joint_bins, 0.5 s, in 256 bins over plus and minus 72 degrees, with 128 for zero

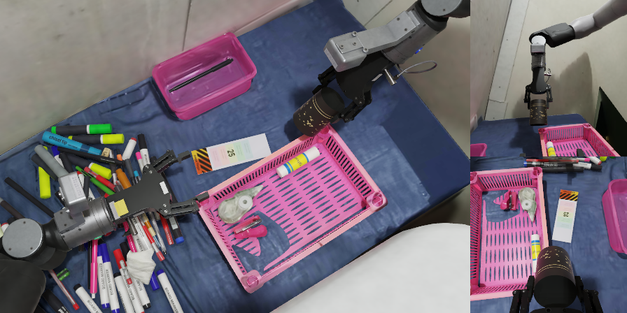R joints 39 80 -63 -93 31 2 60, 358 -293 152, 8 56 -82, 99 -14 1, 54. L joints -50 34 98 -61 -72 -41 -63, 363 -18 171, -13 -99 0, -99 13 0, 70. Camera 124 51 900, 30 -19 -94, -54 -84 0

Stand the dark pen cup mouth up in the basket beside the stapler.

117 121 126 138 152 97 124 143 128 128 128 128 128 128 128 254
